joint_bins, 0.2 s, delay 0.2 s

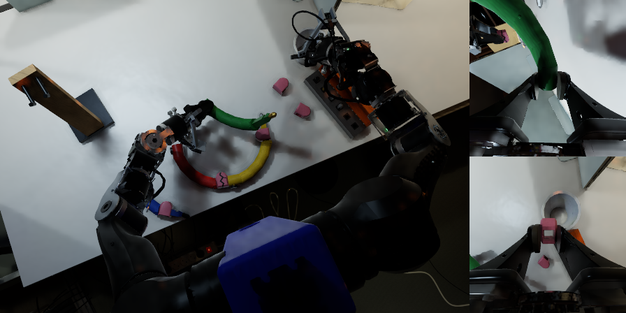R joints 21 47 -21 77 57 -16 -46, 379 -331 144, 56 -5 -83, -22 -97 -9, 27. L joints -40 -11 75 35 68 26 -28, 368 -28 78, 30 -85 -43, 14 48 -86, 30. Camera 93 12 919, 14 -6 -99, -41 -91 0

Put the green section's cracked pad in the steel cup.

141 121 124 105 122 128 131 0 128 128 128 128 128 128 128 0
